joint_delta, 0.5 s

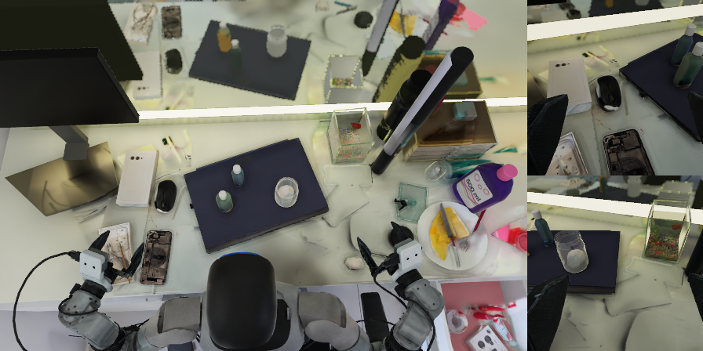R joints 30 -39 -88 -38 62 63 59, 163 -285 204, 89 37 -26, 37 -93 -5, 82. L joints 14 46 93 -44 -36 81 -79, 165 286 194, 90 -34 -28, -35 -93 2, 82. Camera -11 -30 1036, 36 -1 -93, -3 -100 -1

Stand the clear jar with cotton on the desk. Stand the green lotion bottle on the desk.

R461448657580393361625500 L493581354566500399475492
